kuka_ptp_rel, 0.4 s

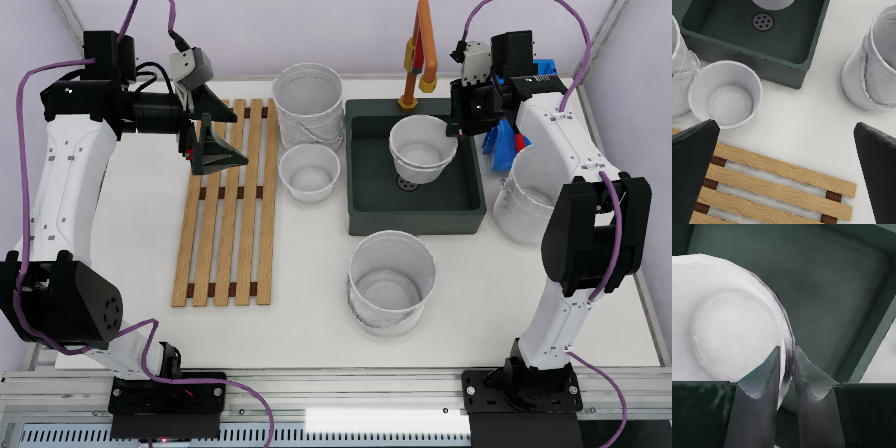R joints 5 107 92 -38 -20 -7, 458 -210 174, 55 39 -74, 40 -90 -18, 8. L joints 0 90 94 -60 66 48, 327 163 318, 23 -91 -34, -96 -28 9, 87. Camera -171 1 943, 48 1 -88, 0 -100 -1

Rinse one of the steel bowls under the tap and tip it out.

R: PTP_REL {A1 -0.08, A2 0.05, A3 0.07, A4 0.01, A5 -0.22, A6 0.11}
R: GRIP(0.0)
L: GRIP(87.2)
